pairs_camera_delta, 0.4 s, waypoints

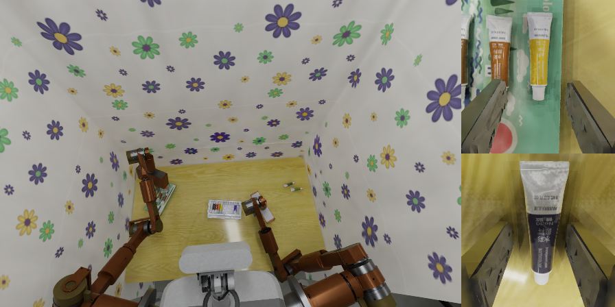R 173 314 1231, 14 39 91, -48 -78 41, 27. L -411 193 1242, -10 70 71, -92 -33 19, 30. Camera 1255, -1 -45 -89

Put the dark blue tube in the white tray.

R: position x=+0 y=+0 z=+0 grip=-21 | L: position x=+0 y=+0 z=+0 rotation rx=+0.0 ry=+0.0 rz=-0.1 grip=+1
